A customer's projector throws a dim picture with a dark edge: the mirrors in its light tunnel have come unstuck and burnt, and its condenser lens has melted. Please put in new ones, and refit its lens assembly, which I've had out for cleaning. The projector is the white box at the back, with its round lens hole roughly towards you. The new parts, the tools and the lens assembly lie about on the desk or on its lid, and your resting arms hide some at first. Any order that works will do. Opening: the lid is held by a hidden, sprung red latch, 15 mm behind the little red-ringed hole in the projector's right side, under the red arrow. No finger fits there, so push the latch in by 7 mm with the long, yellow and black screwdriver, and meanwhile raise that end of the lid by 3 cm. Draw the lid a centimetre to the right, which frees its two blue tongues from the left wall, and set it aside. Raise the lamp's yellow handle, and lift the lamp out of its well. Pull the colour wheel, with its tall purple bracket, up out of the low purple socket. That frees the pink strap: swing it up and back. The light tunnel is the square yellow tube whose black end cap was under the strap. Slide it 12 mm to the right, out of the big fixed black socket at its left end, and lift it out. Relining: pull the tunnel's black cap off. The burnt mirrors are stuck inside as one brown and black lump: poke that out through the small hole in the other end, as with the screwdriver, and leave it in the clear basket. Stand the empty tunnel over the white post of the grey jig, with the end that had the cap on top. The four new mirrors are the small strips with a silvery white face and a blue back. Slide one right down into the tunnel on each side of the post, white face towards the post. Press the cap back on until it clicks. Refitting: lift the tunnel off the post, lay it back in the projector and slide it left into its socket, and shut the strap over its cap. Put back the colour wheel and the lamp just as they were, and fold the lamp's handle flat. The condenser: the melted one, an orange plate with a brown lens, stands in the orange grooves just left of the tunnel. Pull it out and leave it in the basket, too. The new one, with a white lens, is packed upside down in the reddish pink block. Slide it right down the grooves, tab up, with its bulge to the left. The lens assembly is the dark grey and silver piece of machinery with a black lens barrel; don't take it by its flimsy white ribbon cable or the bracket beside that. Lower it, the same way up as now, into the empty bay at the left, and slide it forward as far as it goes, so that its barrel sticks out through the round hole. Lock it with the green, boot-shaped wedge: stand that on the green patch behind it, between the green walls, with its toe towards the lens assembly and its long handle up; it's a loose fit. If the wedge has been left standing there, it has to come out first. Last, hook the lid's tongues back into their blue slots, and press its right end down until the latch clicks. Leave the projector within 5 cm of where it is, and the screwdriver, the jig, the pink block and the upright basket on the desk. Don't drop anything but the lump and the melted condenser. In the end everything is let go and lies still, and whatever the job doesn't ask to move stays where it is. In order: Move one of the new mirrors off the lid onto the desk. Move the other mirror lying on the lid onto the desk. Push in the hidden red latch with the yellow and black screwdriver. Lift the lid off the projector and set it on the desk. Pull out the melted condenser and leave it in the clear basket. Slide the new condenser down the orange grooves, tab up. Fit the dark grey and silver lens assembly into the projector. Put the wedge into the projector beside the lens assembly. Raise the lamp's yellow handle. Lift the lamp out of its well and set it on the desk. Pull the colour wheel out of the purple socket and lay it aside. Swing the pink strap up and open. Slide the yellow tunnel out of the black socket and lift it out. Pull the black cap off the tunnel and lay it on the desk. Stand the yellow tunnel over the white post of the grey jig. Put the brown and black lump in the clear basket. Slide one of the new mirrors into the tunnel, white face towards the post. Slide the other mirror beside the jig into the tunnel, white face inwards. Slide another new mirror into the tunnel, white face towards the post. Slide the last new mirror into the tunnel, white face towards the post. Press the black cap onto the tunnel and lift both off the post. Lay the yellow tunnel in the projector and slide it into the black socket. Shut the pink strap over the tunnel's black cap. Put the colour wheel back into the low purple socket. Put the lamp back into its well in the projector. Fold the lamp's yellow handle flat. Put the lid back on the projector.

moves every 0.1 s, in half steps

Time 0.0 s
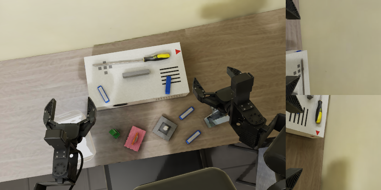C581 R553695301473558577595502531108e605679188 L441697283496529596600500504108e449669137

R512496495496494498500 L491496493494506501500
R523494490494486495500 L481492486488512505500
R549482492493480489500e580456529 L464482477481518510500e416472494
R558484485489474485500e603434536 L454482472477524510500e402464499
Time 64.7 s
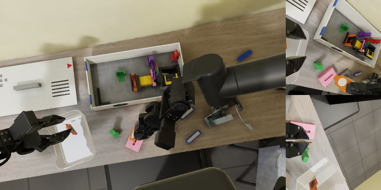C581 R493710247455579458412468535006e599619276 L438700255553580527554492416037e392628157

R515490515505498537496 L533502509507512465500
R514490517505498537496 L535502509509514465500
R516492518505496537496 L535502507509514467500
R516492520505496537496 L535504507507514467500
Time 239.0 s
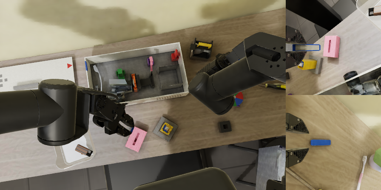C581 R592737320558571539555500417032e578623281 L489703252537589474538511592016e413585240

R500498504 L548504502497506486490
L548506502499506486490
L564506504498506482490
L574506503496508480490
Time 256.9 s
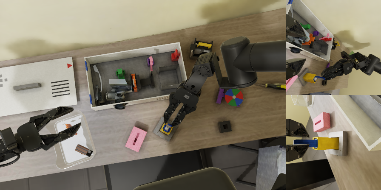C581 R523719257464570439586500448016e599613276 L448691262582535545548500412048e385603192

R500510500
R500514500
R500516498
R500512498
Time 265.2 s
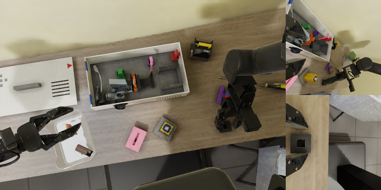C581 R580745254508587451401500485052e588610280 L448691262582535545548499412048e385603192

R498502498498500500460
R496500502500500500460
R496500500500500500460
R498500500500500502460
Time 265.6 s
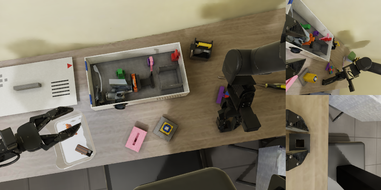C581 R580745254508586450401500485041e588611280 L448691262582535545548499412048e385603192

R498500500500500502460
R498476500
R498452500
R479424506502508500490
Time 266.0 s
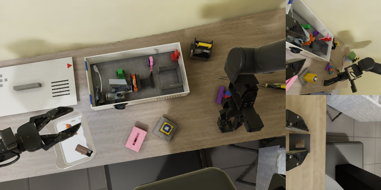C581 R579739254507586450401500486041e589606279 L448691262582535545548499412048e385603192

R461410510502516500490
R440412519502522500490
R428422520502526500490
R430440518502524500490
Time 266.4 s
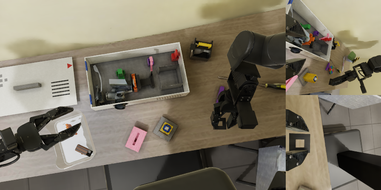C581 R566723256499587450400500503041e588592276 L448691262582535545548500412048e385603192

R436456516500522500490
R442466515500522500490
R439476512502522500490
R432482514502524500490
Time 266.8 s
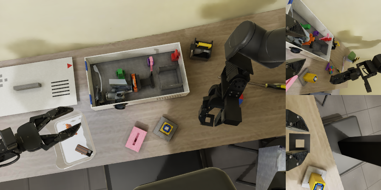C581 R553717259490587451402500521041e585587275 L448691262582535545548500412048e385603192

R439486510500522500490e498492498
R437494512500522500490e502500500
R431502512500524502490
R437504508500520502490
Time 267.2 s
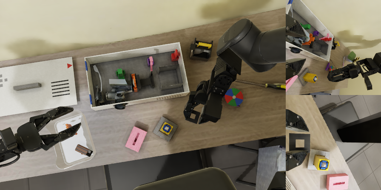C581 R540717262482587454407500538041e584587275 L448691262582535545548499412048e385603192

R464504501500510502490
R470506501500508502490
R468508503500512500490
R468508503500510500490e506514505
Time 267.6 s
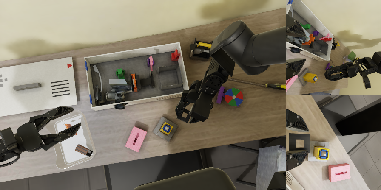C581 R534718263478587456411500545041e582588276 L448691262582535545548499412048e385603192

R474508502500508500490e512514503
R476506500498508502490
R480502498
R484504501500504502490
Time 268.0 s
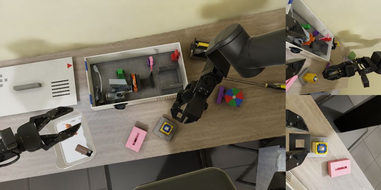C581 R530720264476587456413500549041e583590277 L448691262582535545548499412048e385603192

R484504505502506500490
R486504503
R484502499500504502490e508508501
R490500499e512508501
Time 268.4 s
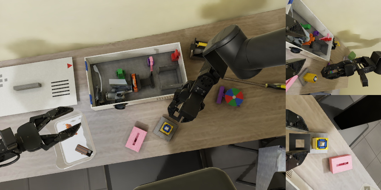C581 R527721264474587458415500552041e583591277 L448691262582535545548499412048e385603192

R496498498
hold
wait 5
R496500496
R495500491
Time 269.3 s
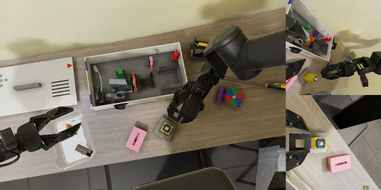C581 R527720264473586457415500552041e583591277 L448691262582535545548499412048e385603192

R493502491
R493502491
R493502491
R493500489498500500490
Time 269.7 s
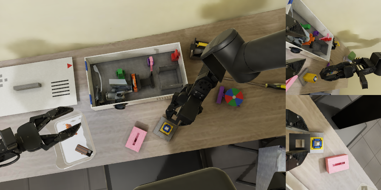C581 R525720261473586457415500552041e583591277 L448691262582535545548499412048e385603192

R491500489e506506501
R491502489e508508501
R491502487
R493502487
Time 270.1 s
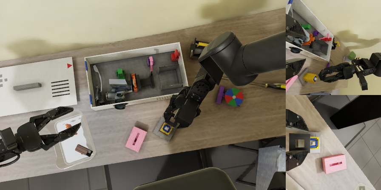C581 R524721259473586457415500552041e583592277 L448691262582535545548499412048e385603192

R493502489
R493502489
R493502487498500500490
R493502487
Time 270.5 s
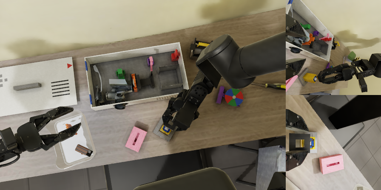C581 R522721257473586456415500552041e582592277 L448691262582535545548499412048e385603192

R493502489
R493502489e506506501
R493502489e508508501
R493502487
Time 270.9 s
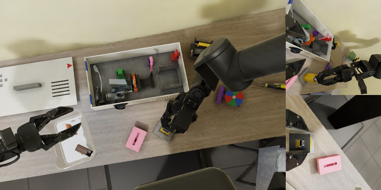C581 R521721255474586456415501552041e583593278 L448691262582535545548499412048e385603192

R493502487
R493502489498500502490
R495506491
R496512496
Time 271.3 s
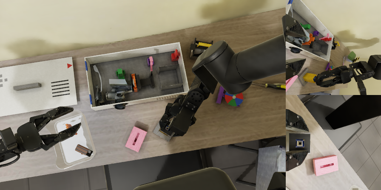C581 R520722252473585455415501552041e582594278 L448691262582535545548499412048e385603192

R496512500
R498514502
R500516502
R502516502
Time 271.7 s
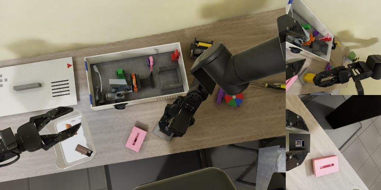C581 R520724252473585454415501552041e582596279 L448691262582535545548499412048e385603192

R500516502e508518503
R500516504e508518503
R500514502
R500516502
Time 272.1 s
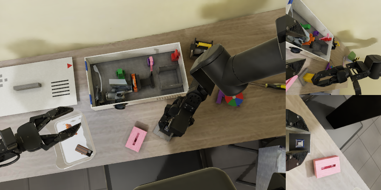C581 R520727252473585455415501552041e582599279 L448691262582535545548499412048e385603192

R500516502
R500516500
R500516500
R500516502
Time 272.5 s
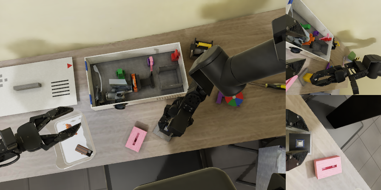C581 R519729252473585455415500552042e582601280 L448691262582535545548499412048e385603192

R500518500
R500500500
R500500500500500500490
hold
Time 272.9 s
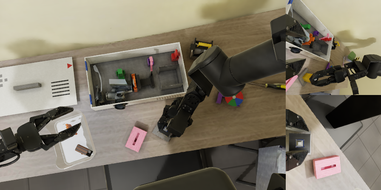C581 R519729252472585454415500552041e581601280 L448691262582535545548499412048e385603192

hold
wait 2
R500496500
R500490500
R500478502
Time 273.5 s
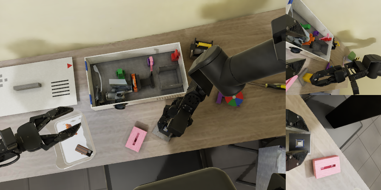C581 R519728252472584454415500552041e582600280 L448691262582535545548499412048e385603192

R500472502
R500458502
R500448500
R498438502
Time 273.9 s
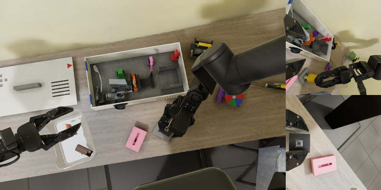C581 R519720251473584454415501552041e584594278 L448691262582535545548499412048e385603192

R498434502
R500432504e532454475
R500432504e535456473
R493428509502504502490
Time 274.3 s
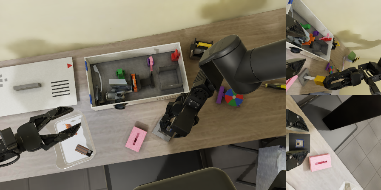C581 R519707251473584454415501552041e589585273 L448691262582535545548499412048e385603192

R493424513502506500490
R495434514
R495436516504506500490 L516500501505500494500
R494430518502508500490 L532498503507500491500
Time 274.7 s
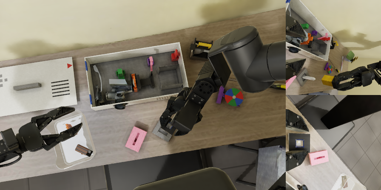C581 R518693254471584455417501556041e594576266 L450691262583532546548500412048e384606190

R494426522502510500490 L540500506507498489500
R494426524504512500490e536468457 L554498507509500485500
R494426524504512500490e536470457 L566496508510500479500
R490426523504512502490 L570494508510498477500
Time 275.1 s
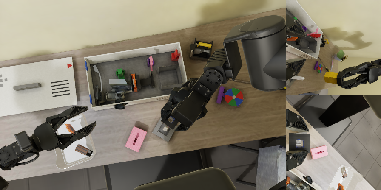C581 R517679258468585458422501563041e600569258 L462691263586519548548500413048e384621184

R489430531504514500490 L569494510512498479500
R489432537504518500490 L571494511514500479500
R488436539504520500490 L567492512514500479500
R490462545504522498490 L567494512512498477500
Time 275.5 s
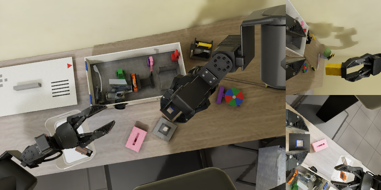C581 R516667264463585463431501573041e602564252 L476690265587502548548500413048e390643175

R487488549504524498490 L569496512512498477500
R490502547504524498490e498500502 L567498510512498479500
R490526541502524498490e497510516 L563496512510498483500
R489540535502520500490 L557496511507500485500
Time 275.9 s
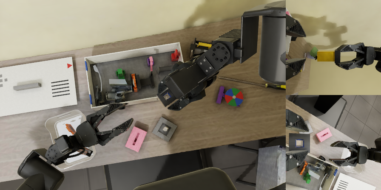C581 R513669273458586472444500583041e602564252 L489689266586486549549500413048e401661172

R494546526500516498490 L549496511507500487500e551560497
R496536522500514498490 L539498510507500491500e544548498
R499522514500508498490 L521498508503500494500
R499508506 L515496509
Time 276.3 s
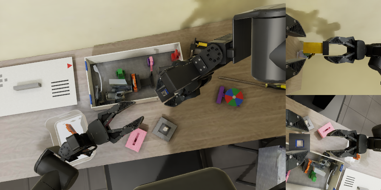C581 R512676277457587476451500587041e599566256 L496689268585480548549500413048e408669172

L517496512
L519494512
L515494509
L513494507
